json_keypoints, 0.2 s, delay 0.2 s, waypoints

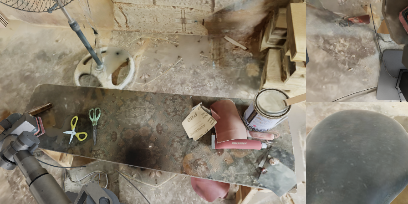R 476 273 95, 51 70 -50, 81 -58 1, 70. L 454 432 155, -1 1 -100, 4 -100 -1, 80. Camera 315 -461 727, 43 24 -87, 18 -97 -18
{"right": {"points": [415.0, 188.9, 155.2, 439.0, 299.6, 95.2, 512.5, 247.3, 95.8]}, "left": {"points": [455.0, 430.3, 274.8, 456.1, 381.6, 154.2, 452.5, 481.5, 155.3]}}

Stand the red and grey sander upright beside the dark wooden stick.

{"right": {"points": [414.5, 189.5, 154.2, 434.4, 302.8, 93.7, 515.7, 244.5, 93.8]}, "left": {"points": [455.0, 430.2, 274.7, 455.9, 381.3, 154.3, 452.5, 481.3, 155.2]}}
